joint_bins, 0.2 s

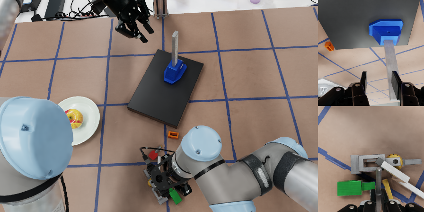R joints 117 -88 135 -135 -76 -93, 246 -18 58, -14 23 -96, 87 50 -1, 12. L joints -94 -132 -49 -108 56 -59, 677 41 251, -30 -53 -79, 87 -49 0, 40. Camera 171 -20 808, 41 4 -91, -2 -100 -5

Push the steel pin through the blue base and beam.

128 127 127 130 128 128 0 128 128 128 128 128 128 113
